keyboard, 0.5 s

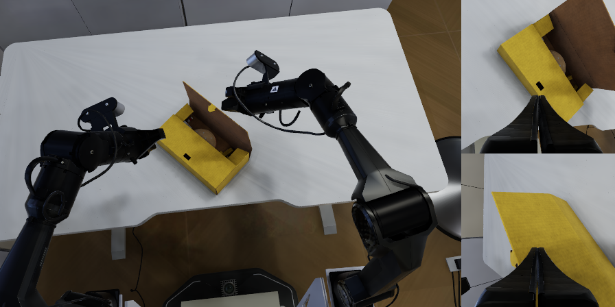R -15 683 378, -75 63 21, 66 75 12, 0. L -177 656 271, 28 87 40, 91 -38 19, 0. Camera 854, -1 93 36, 100 1 0

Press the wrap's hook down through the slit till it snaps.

R> a39 f15 s34 k2 l8
